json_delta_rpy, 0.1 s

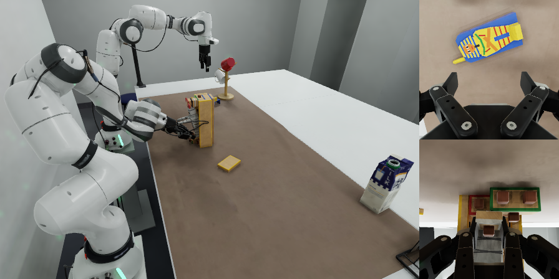R 384 66 52, 82 -6 -56, 7 100 -1, 31. L 619 572 239, -1 0 -100, 7 -100 0, 87. Camera 146 -903 647, 28 80 -53, 95 -33 0

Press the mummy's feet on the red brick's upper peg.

{"right": {"grip": 0.00}}
